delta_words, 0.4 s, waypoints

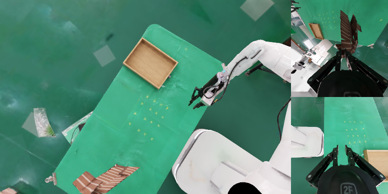R 259 1076 69, -44 76 -49, -81 -9 58, 27. L -191 783 -316, -6 87 49, -56 38 -74, 12. Camera 1244, 0 99 11, 100 0 0

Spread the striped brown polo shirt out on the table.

R right 0 tipaway 0 close 1 L right 25 down 32 away 33 tipnear 2 cw 2 tipright 4 close 12
